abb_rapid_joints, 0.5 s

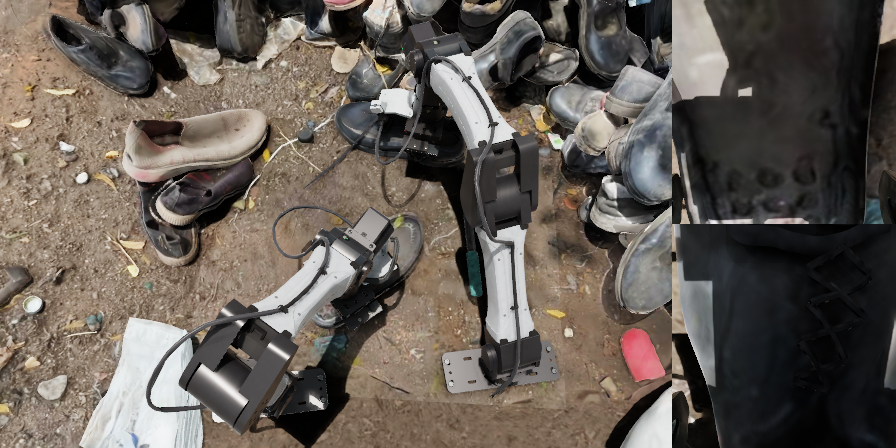R joints 9 138 124 -79 0 -61, 449 -137 44, -6 -1 -100, 94 -35 -5, 98. L joints -43 83 44 -51 0 19, 159 58 29, -1 0 -100, -88 -47 0, 98. Camera -64 93 1063, 33 -4 -94, -12 -99 0
T_ROB_R: MoveAbsJ [8.6,137.8,123.7,-79.1,0.2,-61.1], vmax, fine, tool0;
T_ROB_R: g_MoveTo 98.2;
T_ROB_L: MoveAbsJ [-42.6,83.2,44.4,-51.5,0.1,19.4], vmax, fine, tool0;
T_ROB_L: g_MoveTo 98.2;

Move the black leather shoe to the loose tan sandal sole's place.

T_ROB_R: MoveAbsJ [8.6,137.2,117.7,-71.8,0.0,-60.6], vmax, fine, tool0;
T_ROB_L: MoveAbsJ [-42.1,84.9,42.0,-47.8,-0.1,19.8], vmax, fine, tool0;
